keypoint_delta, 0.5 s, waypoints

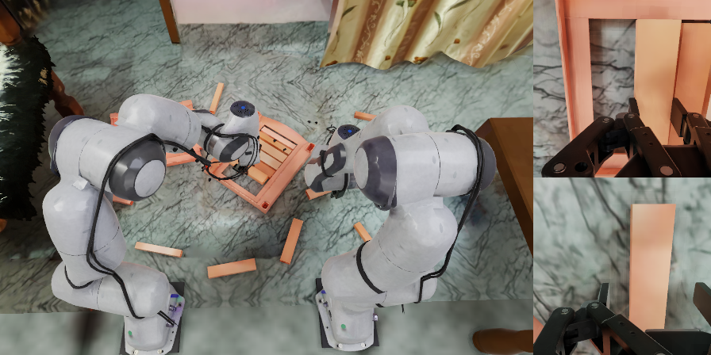R 244 1089 522, 0 100 0, 37 -1 -93, 80. L -50 1055 579, 0 100 0, 58 0 81, 35. Camera 1114, 1 89 46, 100 -2 0

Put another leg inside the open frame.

R499500500503500495499500503 L502506502481500470521500527
